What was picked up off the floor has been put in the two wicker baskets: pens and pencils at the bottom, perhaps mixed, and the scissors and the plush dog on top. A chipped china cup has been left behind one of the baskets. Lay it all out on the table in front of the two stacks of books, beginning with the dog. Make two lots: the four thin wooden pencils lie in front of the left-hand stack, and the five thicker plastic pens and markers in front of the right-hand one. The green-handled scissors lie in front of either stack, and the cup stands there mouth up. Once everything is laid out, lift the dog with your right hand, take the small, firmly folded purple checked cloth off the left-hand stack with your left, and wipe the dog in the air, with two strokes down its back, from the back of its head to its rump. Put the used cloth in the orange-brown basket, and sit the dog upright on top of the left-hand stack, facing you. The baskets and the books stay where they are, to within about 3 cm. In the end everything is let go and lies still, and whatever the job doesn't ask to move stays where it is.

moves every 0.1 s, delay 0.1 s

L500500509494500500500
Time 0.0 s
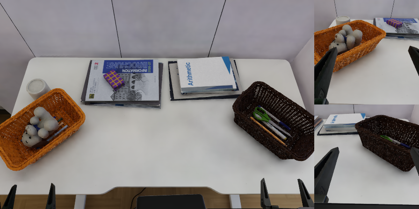C561 R590671287501502600600499499099 L421668280495501600600495505098

L500499518488500501500
L501501533476500501500
L501502543469500501500
L498502548466497496474
L491504548466491491474
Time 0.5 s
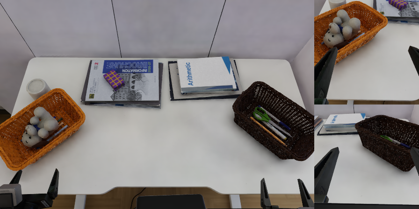C561 R590671287501502600600499499099 L421669294495536593600495507089

L488507538472487483484
L484508527480482479500
L480509519484478478500
L481508517486477478500
L481509517487476479500
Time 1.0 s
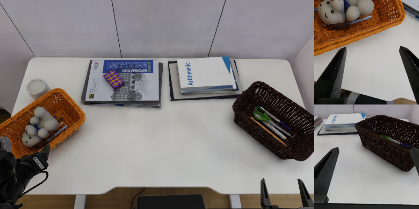C561 R590671287501502600600499499099 L414673307492568572584465542073

L482509516488476480500
L482509516488475480500
L482508516488475480500
L482508517488475481500
L482508516488474481500
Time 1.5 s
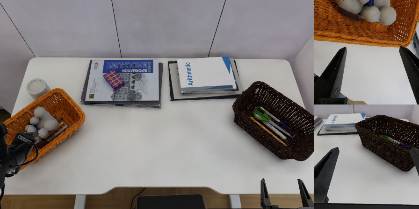C561 R590671287501502600600499499099 L406678313492584554539453579073

L482508516488474481500
L482508516488474482500
L482509516488474482500
L482509516488473482500
L481508516487473483500
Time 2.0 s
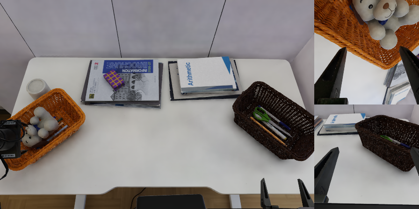C561 R590671287501502600600499499099 L398682320503594535482466592073

L482508517487473484500
L482508517487473485500
L482509516488473485500
L485507513490478488500
L487506510492483492500
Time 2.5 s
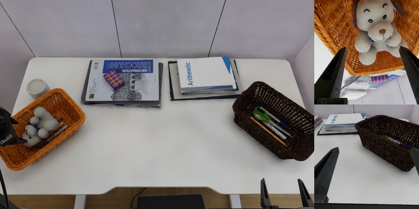C561 R590671287501502600600499499099 L391686326517597520436495577073

L493503506496491496500
L496501503
L498500500
L498499500
L498499501
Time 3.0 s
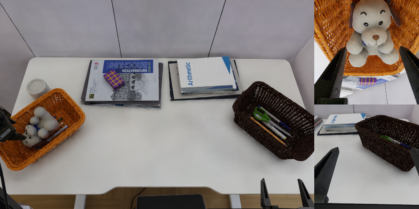C561 R590671287501502600600499499099 L390687327519597518430500572073

hold
hold
hold
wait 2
L501509504500503496500
L503517509499507492500
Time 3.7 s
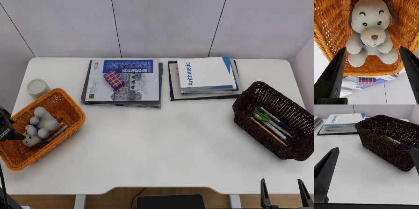C561 R590671287501502600600499499099 L390687328521596518431501572073

L505530510498506493500
L508536509499503495500
L510531505499502497500
L510525503
L507513502500501500477
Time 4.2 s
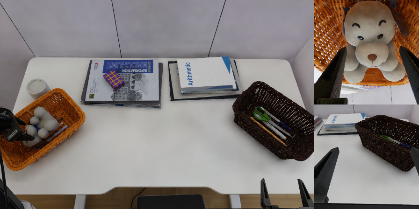C561 R590671287501502600600499499099 L392700332529594516435507576073

L504505501500501500477
L502500501500500500462
L502499501501500500473
L502487501501501501480
L502475501501502501480
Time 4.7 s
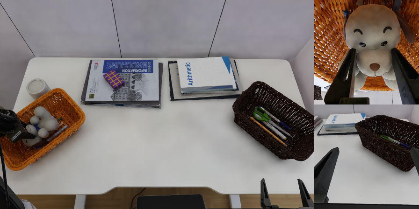C561 R590671287501502600600499499099 L393701331530594515435509576047

L500456502502505502480
L499443503503506503490
L499450504504505504490
L500463503503504504490
L501482501501503502490
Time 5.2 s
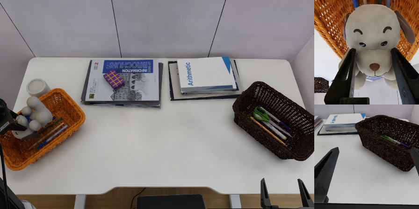C561 R590671287501502600600499499099 L393681332528595515441505580047

L500493502
hold
hold
hold
hold
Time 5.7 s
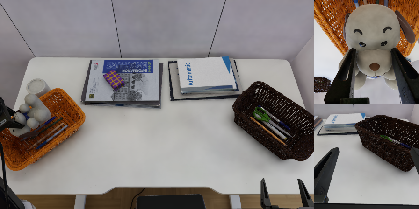C561 R590671287501502600600499499099 L393679332528595515441504581047

R500500508494500500500 L510498501503504504490
R500501517488500500500 L519496502506508507490
R500503532476500500500 L538492503510516512490
R500503541469500500500 L549490504514520516490
R502503548465498497466 L560491504516524519490
R506506551463497495466 L561494503516525521490
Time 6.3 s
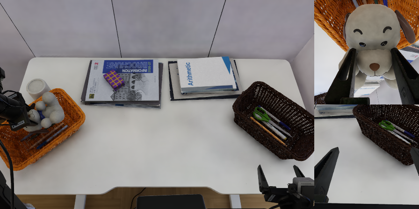C561 R589671300499537593600495503085 L409677336510596526466479592046

R517512552466493491480 L562497504515525522490
R522516552471486487500 L562500504515525522490
R530521550474484490500 L561503504514525522490
R530522552474481493500 L560505503514525523490
R533522555475480496500 L559508504514524524490
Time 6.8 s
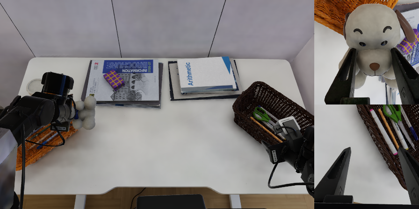C561 R597678325492578563592481535066 L436677340485586549520454587046

R532522557476478498500 L559511503513523524490
R530521553480479501500 L559515503512522524490
R527519549484481503500 L558517503512522525490
R521514536489487504500 L557516504513522525490
R515510526493491503500 L557516504513521524490
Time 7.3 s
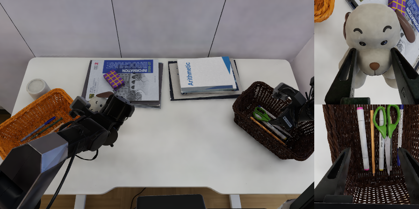C561 R608688348476592529572497569066 L463681344475562574570459559046

R508504513497496502500 L556515504513521524490
R504500506 L556514504514521524490
R502498500 L555511505515520524490
R501498500 L554510505515519524490
L550512505514517521490
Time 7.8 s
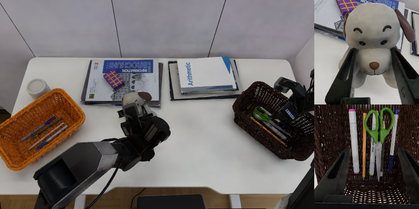C561 R610689351473593526570500572066 L493685350486529595598494517045

L545515505513516518490
L526524503508509510490
L510531500503503503490
L502527500
L501519499
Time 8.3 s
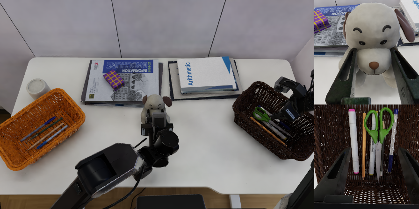C561 R610689351473593526570500572066 L502696351493519598600508506045

L500508499
L500502499
hold
hold
R502510502497500496472 L500499500500501499526
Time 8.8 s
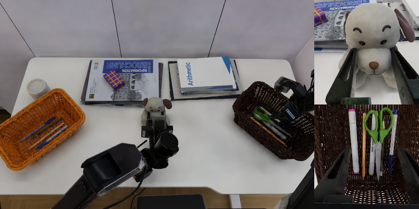C561 R610689351474593525570500571060 L502697351493519598600507506047

R504520503494500493472 L500499500500501499526
R504538505489499490485 L500493490500500500519
R503552507485499488500 L500487481
R500551506489499492500 L496478476498502501496
R497544504494499497500 L490474477496503502500
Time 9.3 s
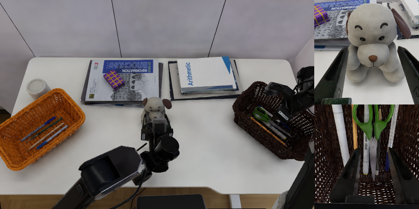C561 R613705353489599512569499572039 L502694345494520598600508504068

R498530500 L469482488490506506500
R498522499 L452492497485509509500
R497512499499500500471 L430498505481510512500
R497506499499500500471 L422499506479510512500
R498505500500500500483 L418497505480510509500
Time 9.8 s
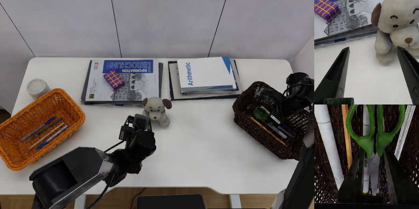C561 R613712353490599510569499572027 L480691342507547588596521481066

R498504500499500500483 L420496504480510508500
R498496500499500500483 L419495504481509507500
R498487500 L420494504481509506500
R499470500 L420492505482508505500
R500455502 L420493506482508504500
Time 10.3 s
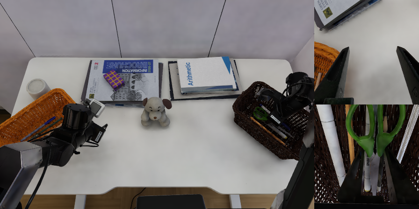C561 R612709352489599507569503572027 L445691340519577562584520449066

R501447504503500499490 L421495506482508503500
R501448504503500499490 L421498507482507502500
R500461503 L426503506483507501500
R500473503 L431504506485506500500
R500487502 L449504505489504499500
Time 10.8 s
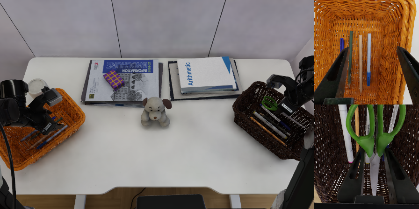C561 R613689353490599509569500572027 L410691339525591532571506430066

R500495502 L464503504492501498500
L483501502496501499500
R499498500 L494499502
R499498500
R499498500
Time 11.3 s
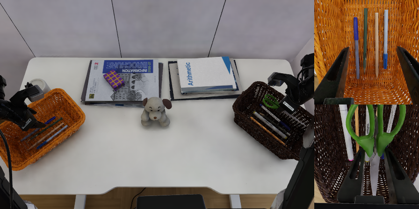C561 R613688353490599509569500572027 L402692340526593526570500428066

R499498500
hold
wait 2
R493501491
R486502482
R472501465501499500490
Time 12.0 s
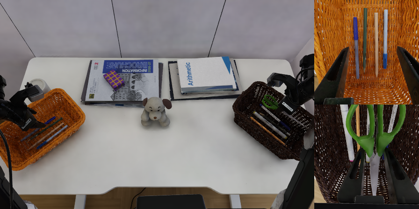C561 R610689350490599510570500572027 L402691340527593525570500428066

R464500455503498500490
R456499445503497500490
R453498442504497500490
R457514445502497501490
R462530450500498501490
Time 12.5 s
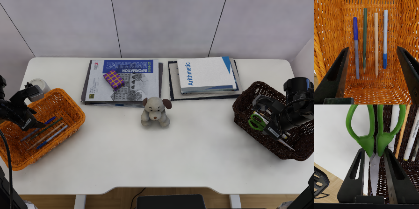C561 R592689328490598517568494573027 L402691340527593525570500428066

R472550458495500500490
R479559466493501500490
R488555478494501500490
R493547485495500500490
R498531492
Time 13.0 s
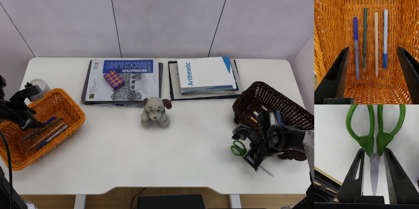C561 R584713315490599511569499572027 L402691340527593526570500428066

R499521495
R500510497
R500505497
R500505496
R500504496
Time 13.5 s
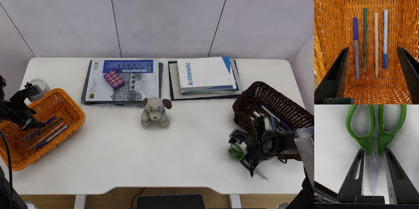C561 R584717315490599511569499572027 L402691340527593526570500428066

R500504496
R500504496
R500504496
R500504496
R500504496
R500504496
R500504496
R500504496
R500504496
R500504496498500500514 L498511496498499502460
R500504496498500500513 L497522491495498505460
R500493497499500500509 L497539484492498508464
R500479501 L498550481490498510482
R502460507504500500527 L502546485492499506493
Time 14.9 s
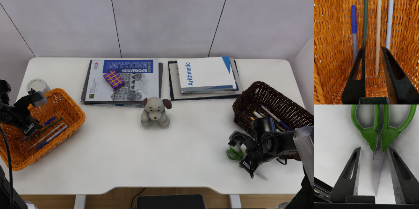C561 R584716312490599507569502572038 L399703336516597519572501431018

R504447513506501500527 L504537492496501502500
R508439522509501500515 L502525498
R513439527511502501500 L501519499
R524453538510502504500 L501512499499500500483
R534467545508502506500 L501506499499500500483
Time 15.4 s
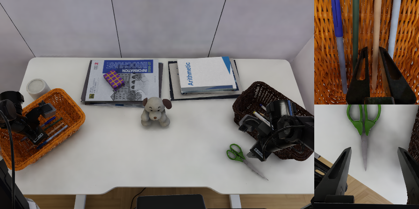C561 R589690324486597519570496572064 L400715334515598516572500431007

R543486551505503506500 L501502499499501501493
R545497551504502507500 L501502499499501501494
R543501548504502507500 L501489500500500500494
R540502544504502506500 L501477499
R530500532504501504500 L501456501
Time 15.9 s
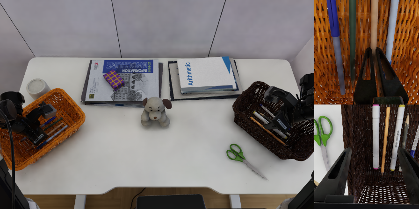C561 R605688345476594524570500571064 L400712333516598513572497431007

R522499522503501502500 L500441504
R511497510 L499448505
R506496505 L499462504
R502496501 L500481502
R502496501 L500493501
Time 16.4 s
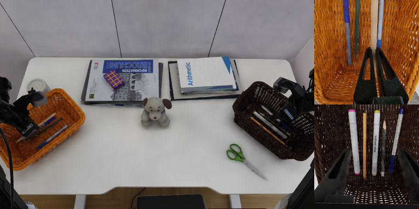C561 R609689351474593526571500570064 L400692334515598515572499431007

R502496500 L501498500
R502496500
R502497500
R501498500
hold
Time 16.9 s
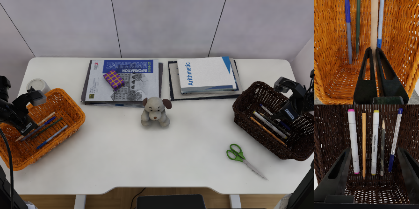C561 R610689351474593526571500570064 L400692334516598515572499431007

hold
hold
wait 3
L509499498500497500494
L518497495500494500494
L535496491501489500494
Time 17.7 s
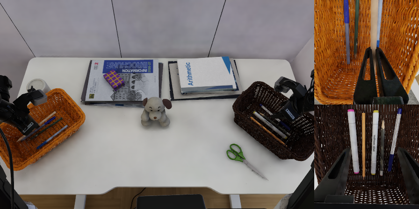C561 R610689351474593526571500570064 L405691333515598516578499437007

L547496488502484500494
L559500483502482500494
L563503481502480499494
L565510480501478499494
L564514480501477500494
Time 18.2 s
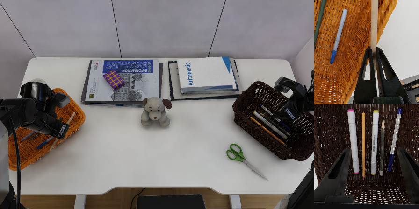C561 R610689351474593526571500570064 L430692328508597523596499472007

L563518480500477501494
L563521480499477500494
L561525481499476500494
L559531481497474501494
L552533483497476501494
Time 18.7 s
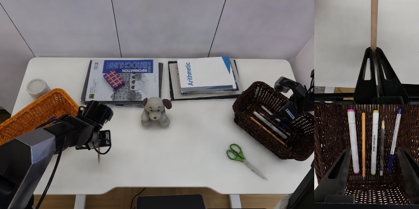C561 R610688351474593526571500570064 L459702320497597523597498524007

L546533486497478501494
L527533491497487502494
L513533496498496502494
L503525500
L499518499
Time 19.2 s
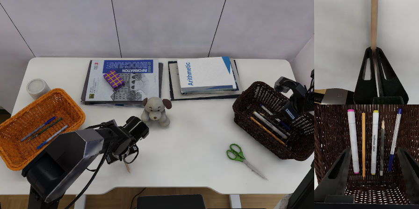C561 R610688351474593526571500570064 L472715317491598518590499544007

L499510499
L499505500
L499503500
L499502500
L499502500
L499502500
hold
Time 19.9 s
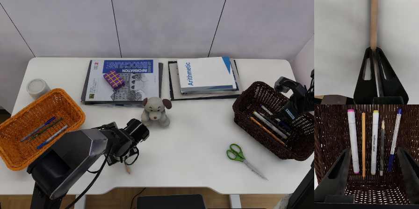C561 R610688351474593526571500570064 L472717317491598518590500544007

hold
hold
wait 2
R498508496496499501460 L500500500500500500514
R497516493492499502460 L500500500500500500511
R493531486485498504471 L500489501500501500508
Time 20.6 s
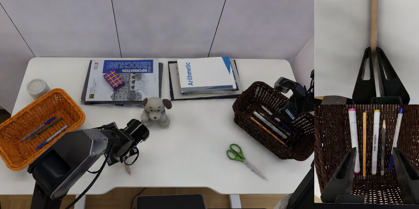C561 R609690349473594523571503571031 L472718316491598518590500544016

R491542482479496505491 L499478501
R489547481480496505500 L488470505501508499524
R489546485485497504500 L478466510502515498524
R491535489491498502500 L458467514503521497514
R493525493496499500500 L445470515503526497500
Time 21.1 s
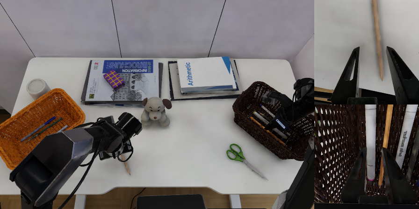C561 R606710342467594497567526570022 L461705319497598521599500515039

R494517496 L438469518504525497500
R495514496 L438468519504524497500
R497510498500499500478 L438470520505524496500
R497506498500500500478 L436472520505524496500
R497504498499500500487 L434481523505525496500
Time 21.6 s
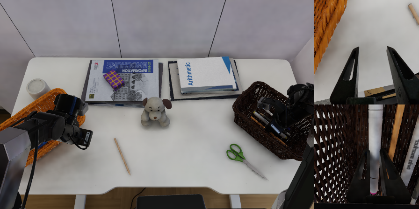C561 R605714341468595498567524571014 L432692327515596525592496462039

R498503498498499500487 L433489524505525496500
R499495500498500500487 L439502522504521496500
R501487502 L445510520503517496500
R503469505501499499490 L461511514502512497500
R505456507503499497490 L473509510501507498500
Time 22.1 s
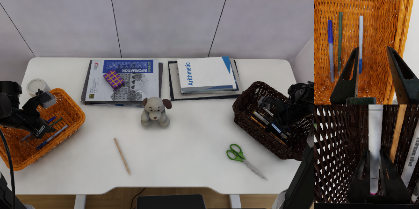C561 R605710341468594495566527570014 L409694335527593524574496433039

R504450507506500495490 L488504504500503499500
R503451506507500494490 L496500502
R501463502505500496490 L499498500
R499474503503500497490 L499498500
R499488501 L499498500
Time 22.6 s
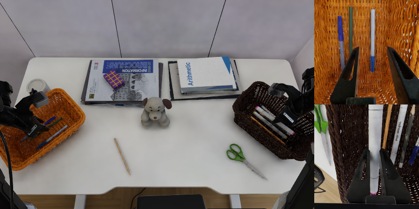C561 R607689342474597503568516572014 L406695336529593523572495430039

R498497502
hold
hold
hold
hold
hold
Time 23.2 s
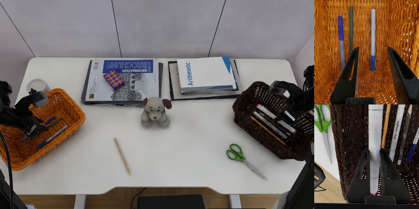C561 R607689343475597503568516572014 L406694335529593524572495431039

hold
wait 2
R492498495501504499490
R484497491502509499490
R468495481504516499490
R458494475506521498490
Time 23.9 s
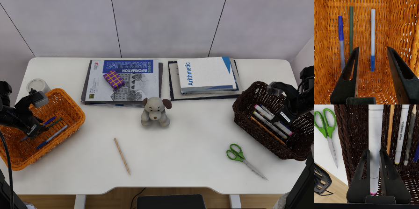C561 R602689341477597509579513560014 L406694335529593524572495431039

R448499467506525498490
R444505466507528497490
R446515466504528497490
R449520469503527497490
R458528476499528497490
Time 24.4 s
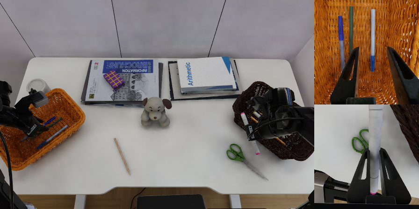C561 R578692326492596527599505509014 L406694335529593524572495431039

R463533479497527498490
R469539485494527497490
R473543486492526497490
R482542491494516498490
R490539494496507498490
